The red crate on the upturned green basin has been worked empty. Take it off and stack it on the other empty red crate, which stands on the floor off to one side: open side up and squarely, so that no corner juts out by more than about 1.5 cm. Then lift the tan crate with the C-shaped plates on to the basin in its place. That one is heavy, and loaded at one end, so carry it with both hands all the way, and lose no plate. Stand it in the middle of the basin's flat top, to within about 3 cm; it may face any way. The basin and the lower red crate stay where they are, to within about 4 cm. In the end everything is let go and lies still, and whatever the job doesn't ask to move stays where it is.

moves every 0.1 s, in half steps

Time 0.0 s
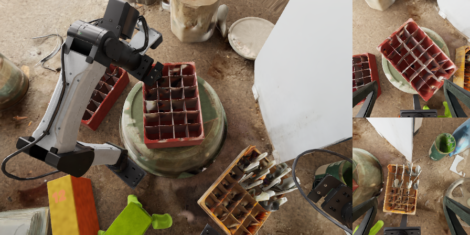C568 R590630255531587537579498439098 L474631346530588537579498439098

L509522499496490500460
L515544497492480503460
L521562496489468502463
L519566497489458502481
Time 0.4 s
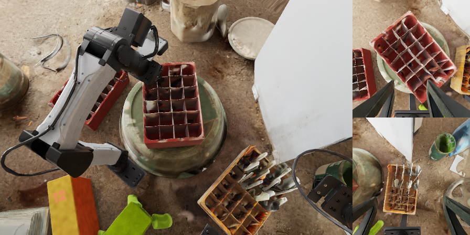C568 R590630255531587537579498439098 L478641345526591532583496445044

L518566495489452502491
L518566498489448502500
L517568501489446502500
L518572502489446505500
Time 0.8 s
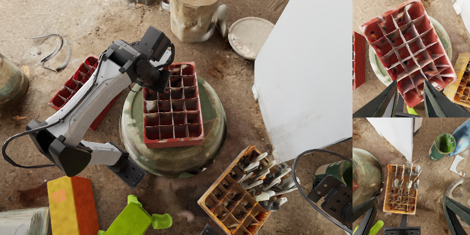C568 R590630255531587537579498439098 L482653343518594530593494463040

L520576501487446506500
L521574503489448505500
L510548505494458502500
L509542503495462503500
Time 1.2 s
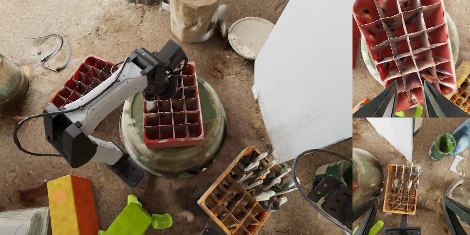C568 R590630255531587537579498439098 L485664343509596525598495482040

L510538505497466502500
L515542505497470502500
L509536503497474502500
L508528505499478503500
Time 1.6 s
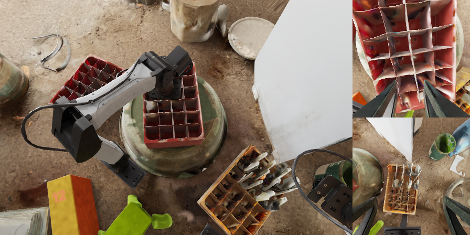C568 R590630255531587537579498439098 L488670342505597522600496496040

L508522505499482503500
L505522504499484503500
L505520504499486503500
L505518504499486503500
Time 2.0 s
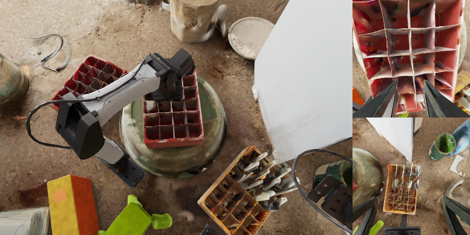C568 R590630255531587537579498439098 L488673342503598520600497503039

L508518505501488502500
L506518506501488502500
L502514503501492502500
L500508504502494503500
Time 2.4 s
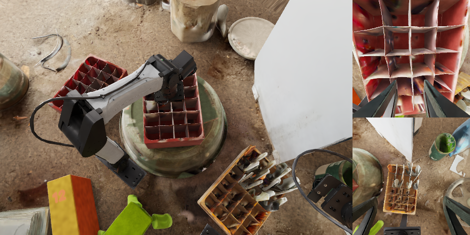C568 R590630255531587537579498439098 L489676342502598519600497507039

L500504504
L500502504
L502502506
L502502506
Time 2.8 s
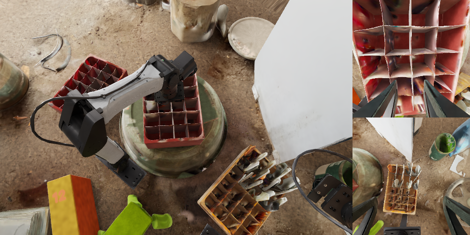C568 R590630255531587537579498439098 L489676342501598519600497508039

L500502504
L500500504
hold
hold
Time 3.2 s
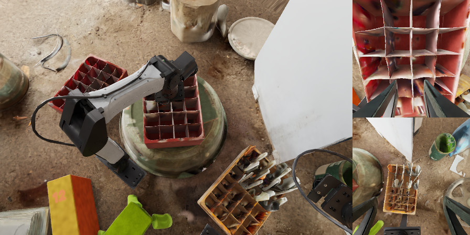C568 R590630255531587537579498439098 L489676343500598520600498508039

hold
hold
L501520497
L501540497
L496560491
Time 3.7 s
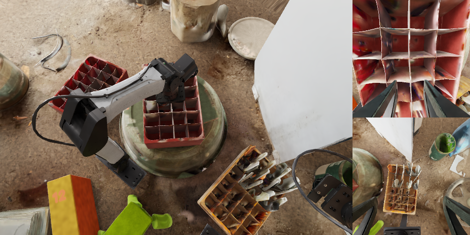C568 R590630255531587537579498439098 L490680343502598522600497508039

L495568489
L495566492
L492560495
L493554500
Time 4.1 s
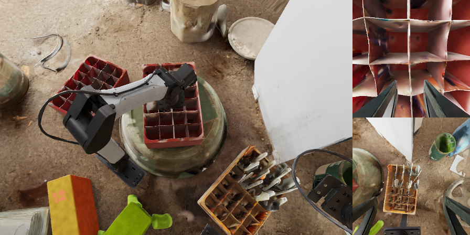C568 R590630255531587537579498439098 L490691343501598521600497508039

L492546503
L491534501
L491528501
L492526503
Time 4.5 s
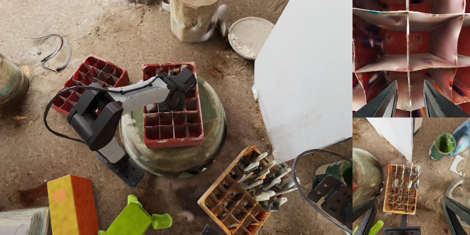C568 R590630255531587537579498439098 L491696343501598521600497508039

L492526503
L489524502
L489518502
L492514505
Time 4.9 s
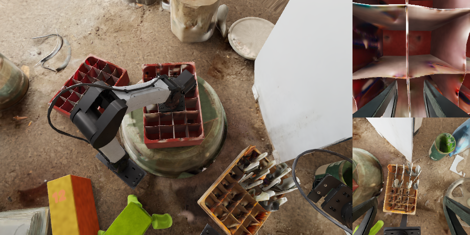C568 R590630255531587537579498439098 L491699344501598521600497508039

L495514510
L498512511
L497506509
L498500508
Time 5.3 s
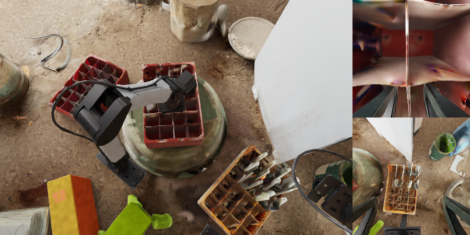C568 R590630255531587537579498439098 L491701344500598520600498509039

L498496508
L498496508
L498496508
L498496508
L500496507
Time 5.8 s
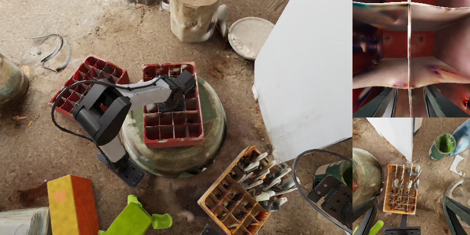C568 R590630255531587537579498439098 L490701345500598520600499508039

L503496505
L505496504
L504496502
L504496502
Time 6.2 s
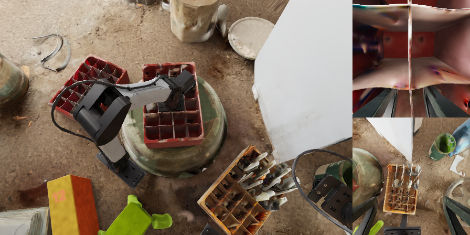C568 R590630255531587537579498439098 L490701345500598520600499508039

L504496502
L504496502
L504496502
L504496502
L504498502
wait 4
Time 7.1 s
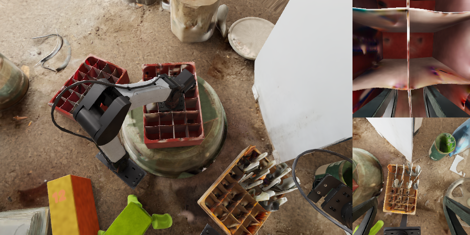C568 R590630255531587537579498439098 L490701345500598520600498508039

L500500500500498500460
L500500500500498500460
L500500500500500500486
hold
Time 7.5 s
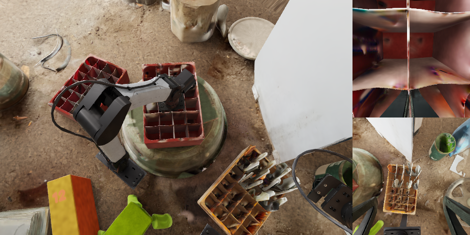C568 R590630255531587537579498439098 L490701345500598520600498508002

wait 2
L500490500
L500480500
L500462500
L504440502
L509424506504498495498
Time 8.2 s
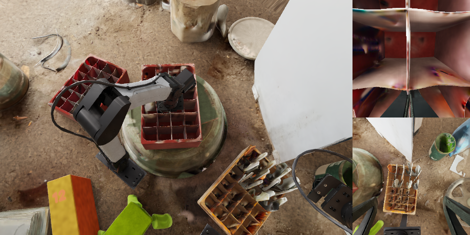C568 R590630255531587537579498439098 L488700343496599515600503506002

L515412516510496489498
L519420521514496489498
L518430529518496488498
L518434531521496489498
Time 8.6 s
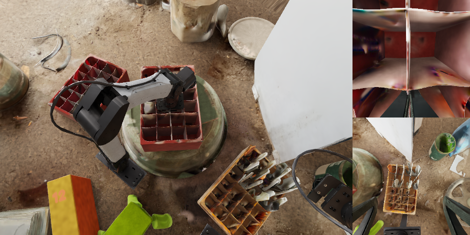C568 R590630255531587537579498439098 L488697341496599510600504507002

L516436532521496489498
L516436532521498489498
L514436533521498489498
L513440532522498490498
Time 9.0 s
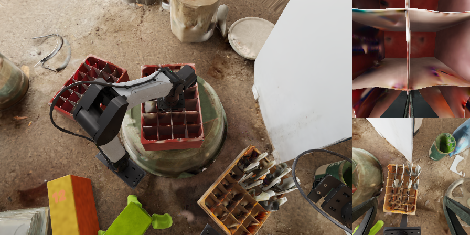C568 R590630255531587537579498439098 L490695342498599512600501507002

L507450526521498491498
L502464518516498495498
L497484509510498501498
L496498505
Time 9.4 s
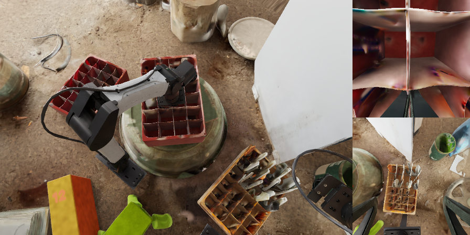C568 R590630255531587537579498439098 L491689345501598519600497508002

hold
hold
hold
hold
L480502510498504501498
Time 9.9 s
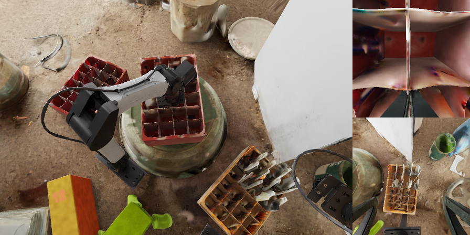C568 R590630255531587537579498439098 L490689345500598520600498509002

L458504520498508501498
L436504530498512504498
L424504533498516504498
L421506525498522504498
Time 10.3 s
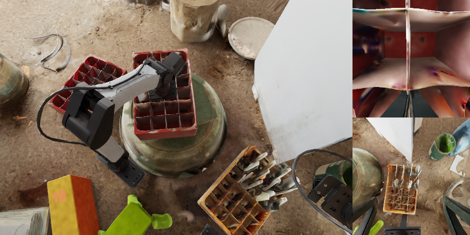C568 R590630255531587537579498439098 L482688351500598520600499509002

L421512518495526503498
L424518511491528504498
L427522509489528502498
L429522508489528502498
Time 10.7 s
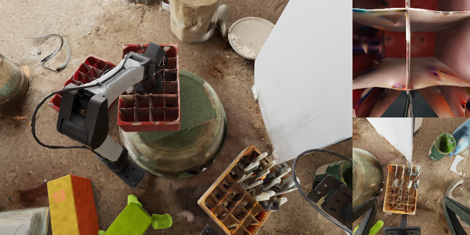C568 R590630255531587537579498439098 L466687359497598521600502503002

L432522508490528499498
L433522510490528499498
L437522512491528497498
L439522516491530497498
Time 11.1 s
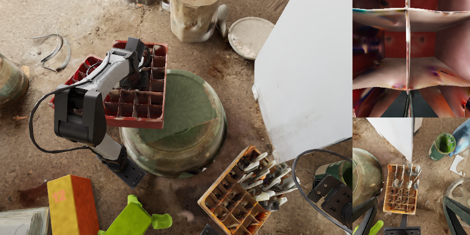C568 R590630255531587537579498439098 L452687363495598520600506496002

L444522520491530494498
L446522528491530494498
L449520535492528491498
L449516540495528489498
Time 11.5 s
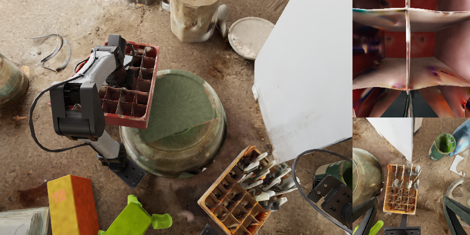C568 R590630255531587537579498439098 L438689366493598517599509488002

L448512541497528488498
L447512539497528488498
L449514540497526488498
L450514537497526485498
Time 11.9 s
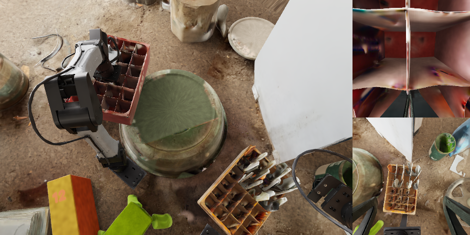C568 R590630255531587537579498439098 L424688371492598517598511482002

L451516534497526485498
L449514535499526484498
L449514535499526484498
L449514535501526483498
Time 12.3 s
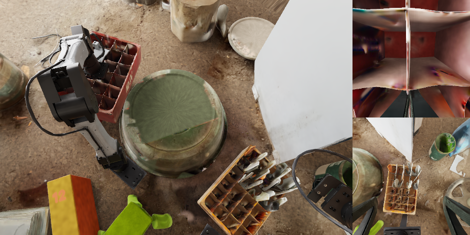C568 R590630255531587537579498439098 L410689375492599514596512475002

L449514535502524482498
L451514534504524481498
L451514534503524479498
L451516534505524478498
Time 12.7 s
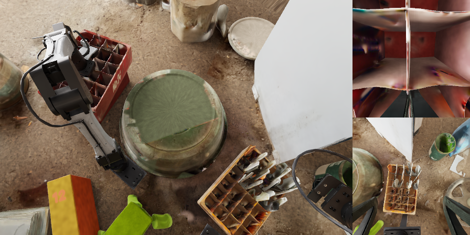C568 R590630255531587537579498439098 L396689378492599513594512469002

L449518535506524480498
L450520537508522478498
L452524536508522478498
L456534538509522477498
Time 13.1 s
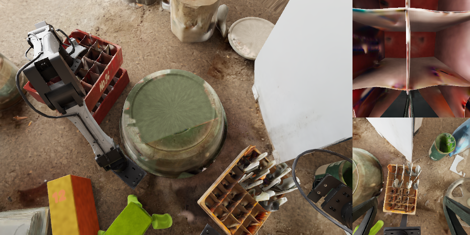C568 R590630255531587537579498439098 L382691381492599511593511464002

L460544538509522477498
L478564533511520476498
L494578528511518476498
L515562524510514475499
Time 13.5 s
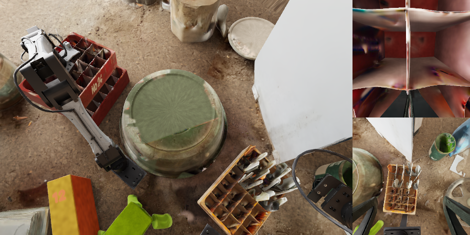C568 R590630255531587537579498439098 L372699382493599510591511459002

L530564524511512474498
L537560521513510475498
L537560521514508477498
L544560510509508473499
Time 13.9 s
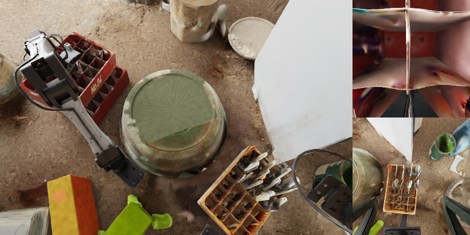C568 R590630255531587537579498439098 L369703386490598515589515458001

L553570497502508470498
L554574496501508468498
L551570498504506469498
L552564500505506471498
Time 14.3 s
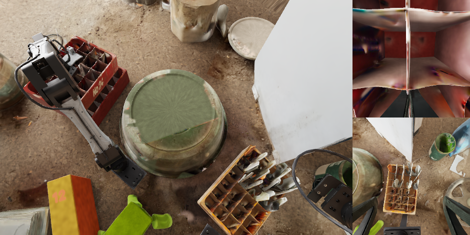C568 R590630255531587537579498439098 L370708385491599513589513457002

L550554501506506472498
L549550502506506472498
L550552501505506471498
L550558501505506471498
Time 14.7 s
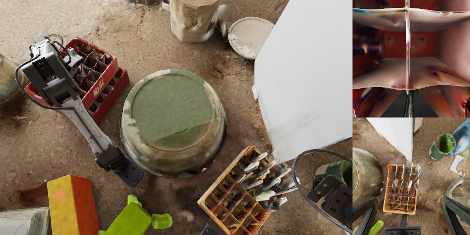C568 R590630255531587537579498439098 L370710385491599514589514458002

L551556498505506471498
L553552497505506471498
L553544497505506471498
L550540501505506471498
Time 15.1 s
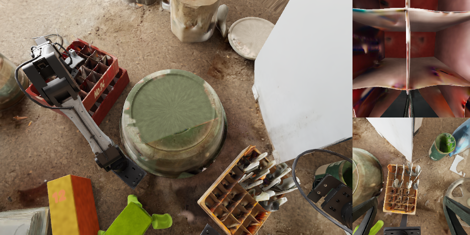C568 R590630255531587537579498439098 L370712385491599513589514457002

L549538502505506471498
L549538502506506472498
L547534503506506472498
L542524502506506477499
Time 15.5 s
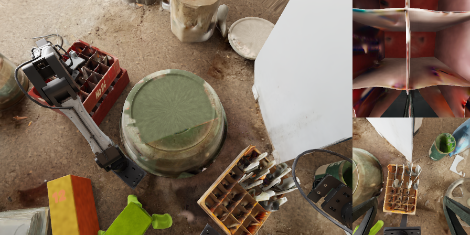C568 R590630255531587537579498439098 L371714384495599514590510458001

L537520502504506481498
L533516503504506483498
L529512505503506486498
L525510505502504489498
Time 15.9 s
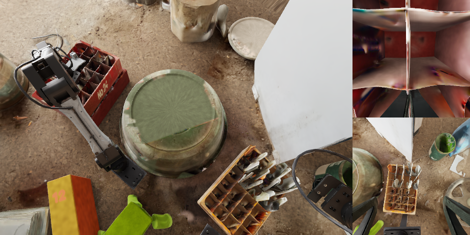C568 R590630255531587537579498439098 L373716384501599516590506457001

L518506505500504493498
L514504503
L514504503
L512504504
L512504504
L510502505
L509502506
L509502506
L508502505
L506502506
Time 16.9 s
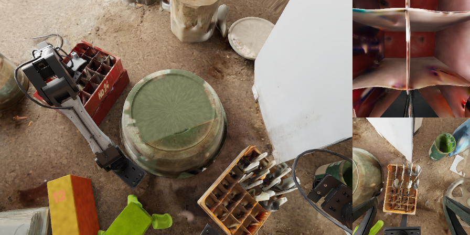C568 R590630255531587537579498439098 L374716384502599516590505456002

L505502504
L503502505
L504502502
L504502502
L504502502
L504500502
hold
L502500503
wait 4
L501502502502500499540
L501500502502500499540
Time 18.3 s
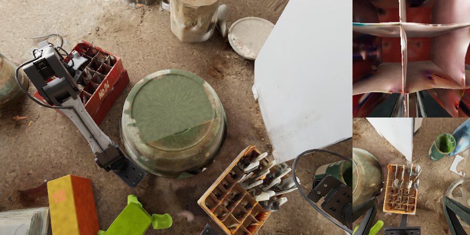C568 R590630255531587537579498439098 L377715386506598518589502455018

L487504487494498506525
L474506489496496512500
L472506490496496512500
L472506490494496513500
L474506489494496513500
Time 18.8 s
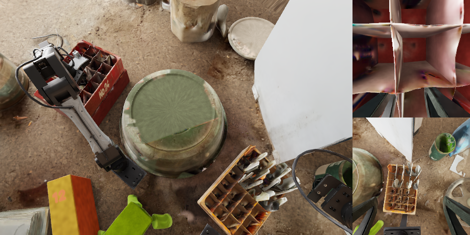C568 R590630255531587537579498439098 L378715386509598518589500455042

L476506489496496512500
L480484484495496510500
L486462478494496506500
L485432474493496504500
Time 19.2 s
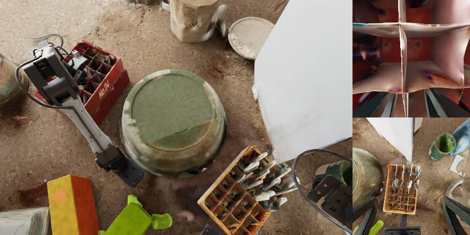C568 R590630255531587537579498439098 L377715386507598517589501455042

L481404474494496506500
L474388481499496510500
L487386480503498512500
L508394471501498509500
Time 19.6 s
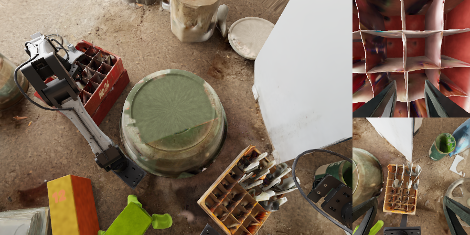C568 R590630255531587537579498439098 L378702386507598518589502454042

L522408464497498507500
L544432457496498505500
L563456450495498503500
L574476441491496501500
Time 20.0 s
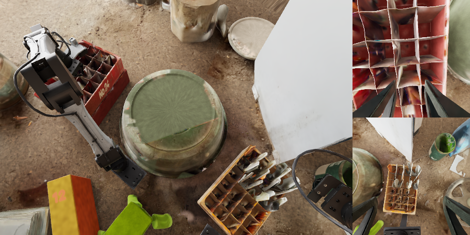C568 R590630255531587537579498439098 L387692383507598520587504451042

L574486441491496501500
L572492439491494501500
L571496440491494501500
L571498440491492501500
